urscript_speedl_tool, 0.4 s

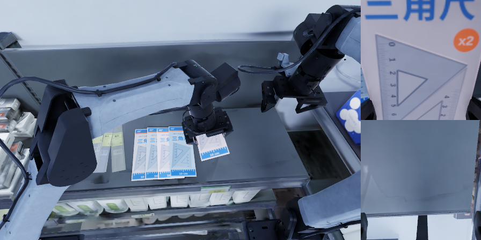R 287 400 362, -4 100 9, 100 4 1, 97. L 98 488 320, 28 96 7, 95 -28 15, 81. Camera 588, 2 79 62, 100 -2 0

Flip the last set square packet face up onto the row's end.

speedl(in_tool([-0.001, 0.011, -0.003, -0.01, -0.02, -0.02]), a=5) # right
rq_move(1) # right
speedl(in_tool([0.003, 0.001, 0.083, 0.49, -0.03, 0.17]), a=5) # left
rq_move(61) # left
